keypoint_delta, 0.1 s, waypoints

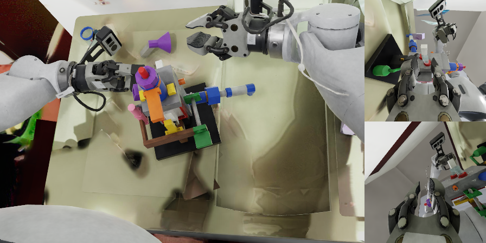R -129 623 404, -96 8 25, -9 81 -58, 22. L -253 708 372, 100 1 -4, 2 -100 5, 26. Camera 847, -21 92 34, 97 23 0

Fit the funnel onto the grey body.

R501500500499504499500496504 L496500504501495503501504503
